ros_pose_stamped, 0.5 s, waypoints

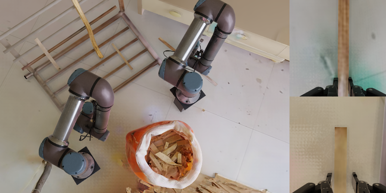R -265 -172 13, 0 0 -100, -100 -9 0, 40. L -241 616 13, 0 0 -100, -22 97 0, 21. Camera 278 -132 2172, -21 15 -97, 57 82 0
right_pose: {position: {x: -0.2648, y: -0.1724, z: 0.0131}, orientation: {x: -0.737, y: 0.676, z: 0.000, w: 0.002}}
right_gripper: {position: 0.0400}
left_pose: {position: {x: -0.2410, y: 0.6163, z: 0.0134}, orientation: {x: -0.112, y: 0.994, z: 0.001, w: 0.002}}
left_gripper: {position: 0.0211}

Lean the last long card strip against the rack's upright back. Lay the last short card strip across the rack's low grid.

right_pose: {position: {x: -0.2635, y: -0.1727, z: 0.0126}, orientation: {x: -0.737, y: 0.676, z: -0.003, w: 0.001}}
right_gripper: {position: 0.0001}
left_pose: {position: {x: -0.2409, y: 0.6163, z: 0.0137}, orientation: {x: -0.112, y: 0.994, z: 0.001, w: 0.002}}
left_gripper: {position: 0.0004}
